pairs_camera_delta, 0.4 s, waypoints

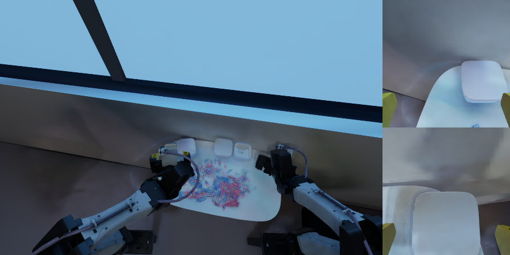R 355 153 881, 21 -15 97, 95 28 -16, 93. L -80 108 800, -7 -52 85, 100 -7 4, 93. Camera 898, -1 -46 -89

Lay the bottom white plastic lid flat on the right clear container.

R: position x=+2 y=+15 z=+25 rotation rx=-1.0 ry=-0.6 rz=-0.8 grip=+1 | L: rotation rx=+0.0 ry=+0.1 rz=+0.0 grip=+1
